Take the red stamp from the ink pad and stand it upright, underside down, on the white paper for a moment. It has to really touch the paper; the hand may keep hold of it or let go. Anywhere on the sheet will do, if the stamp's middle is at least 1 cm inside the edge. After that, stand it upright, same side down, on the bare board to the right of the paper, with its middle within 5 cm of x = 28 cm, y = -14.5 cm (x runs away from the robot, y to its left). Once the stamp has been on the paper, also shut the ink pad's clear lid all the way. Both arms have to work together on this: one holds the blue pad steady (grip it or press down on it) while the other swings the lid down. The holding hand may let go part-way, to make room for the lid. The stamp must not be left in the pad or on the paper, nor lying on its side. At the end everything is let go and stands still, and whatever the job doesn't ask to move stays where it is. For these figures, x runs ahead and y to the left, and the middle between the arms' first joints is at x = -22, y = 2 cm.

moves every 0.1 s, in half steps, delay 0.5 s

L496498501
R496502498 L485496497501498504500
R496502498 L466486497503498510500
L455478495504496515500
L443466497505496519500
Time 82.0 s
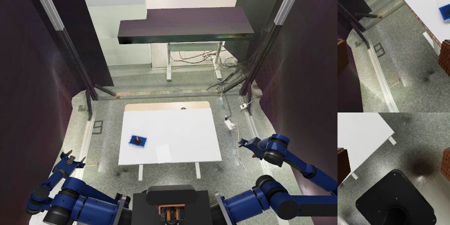C555 R607749359499596529576520438077 L368767362502562578586539467076

L441456497505498522500
L441444497507500525500
L449436501509504526500
L463430505507508525500
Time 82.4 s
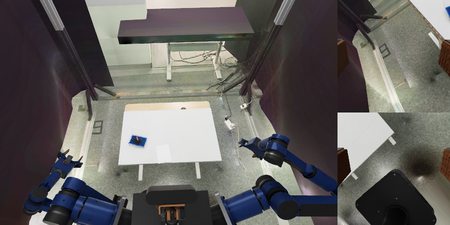C555 R607749359499596529576520438077 L361763362496559581584546471076

L479426509506512523500
L500426518505516522500
L522432524503520516500
L544442531500524510500
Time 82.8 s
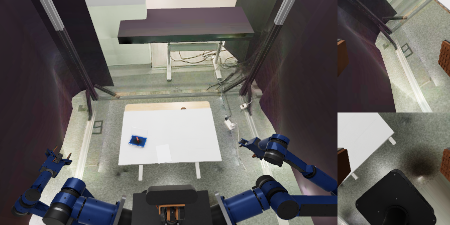C555 R607749359499596529576520438077 L349749363486551585574562475076

L563458536494528502500
L581470539492530496500
L593488541488528489500
L601500541485526479500
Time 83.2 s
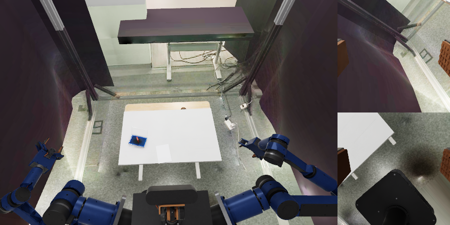C555 R607749359499596529576520438077 L349731367490542590561574472076

L600532534474522472500
L597546534472516469500
L595556534471512464500
L584568530466506461500
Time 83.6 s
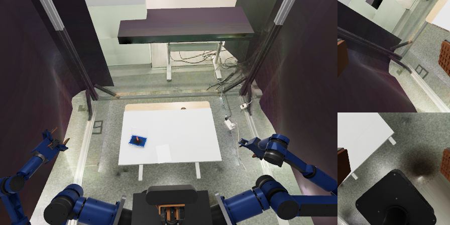C555 R607749359499596529576520438077 L366722376511544589558570458076

L573580526463498461500
L563584523464494462500
L551594518462490464500
L540596511462486466500
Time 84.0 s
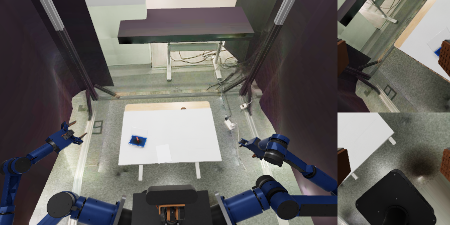C555 R607749359499596529576520438077 L387728385535552578567544440076

L532596505463484471500
L524590501467484475500
L517580496474486480500
L513568494477488485500
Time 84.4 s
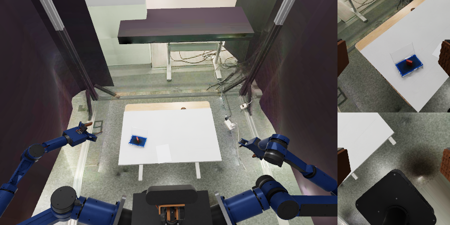C555 R607749359499596529576520438077 L401744392548558566578505438076

L509552492481492490500
L505530493491496495500
L503514495
L502504496
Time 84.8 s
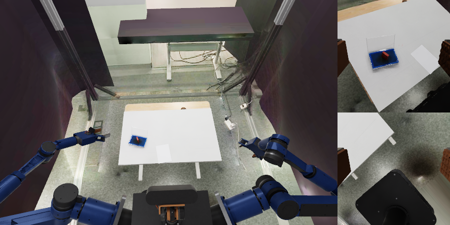C555 R607749359499596529576520438077 L405762394552563558584475451076

L502502496
L502502496
L502502496
L502502496
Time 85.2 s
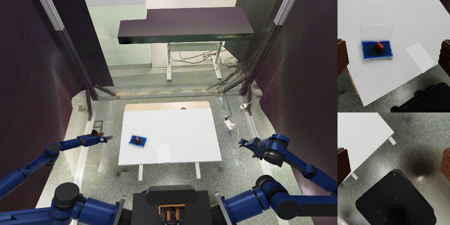C555 R607749359499596529576520438077 L406768393552565556585467458076

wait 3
L501502504
L500504516503498500500
L498510530503494500500
L499518542502492499500
L500522557504490499500
L500528567504486499500
L504536571504486499500
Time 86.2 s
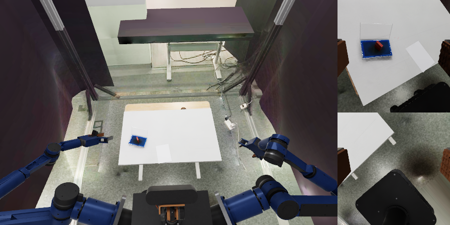C555 R607749359499596529576520438077 L406769394552564556585468458076

L508546576504484499500
L512554578503482500500
L519560577503480500500
L524566573501478502500
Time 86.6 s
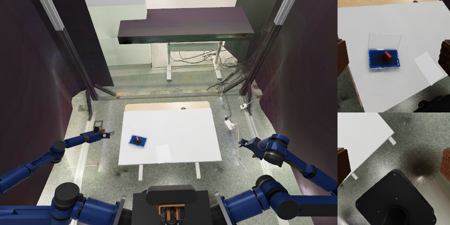C555 R607749359499596529576520438077 L405774407547562563588469465076

L529574564500478503500
L537582555498478501500
L543584543498478504500
L547586529497478505500
